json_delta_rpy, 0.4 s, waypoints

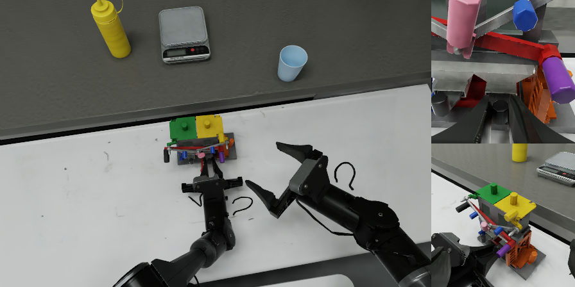R 326 -131 233, 69 62 -36, 67 -75 -1, 98. L 409 -18 53, 96 -3 -27, -3 -100 0, 12. Camera 161 1 794, 38 -5 -92, -14 -99 0

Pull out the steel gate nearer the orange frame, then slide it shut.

{"right": {"position": {"x": 0.1, "y": -0.2, "z": -0.2}, "rotation": {"roll": 0.0, "pitch": 0.0, "yaw": -0.1}}, "left": {"position": {"x": 7.7, "y": -2.9, "z": 0.0}, "rotation": {"roll": 0.1, "pitch": -0.1, "yaw": -0.4}, "grip": 0.00}}
